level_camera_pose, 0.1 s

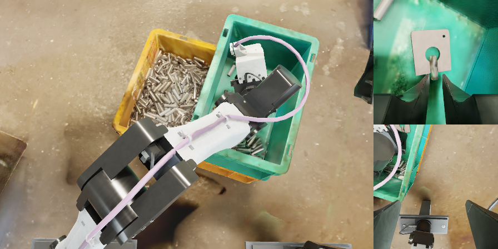R 283 396 166, -1 89 46, 100 1 1, 87. L 167 706 266, 22 73 65, 95 -32 4, 17. Camera 907, -1 96 27, 100 1 0
R571599292499589546600501501087 L542677317522573565595468504017

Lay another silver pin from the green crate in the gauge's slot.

L541679317520574564595470504000
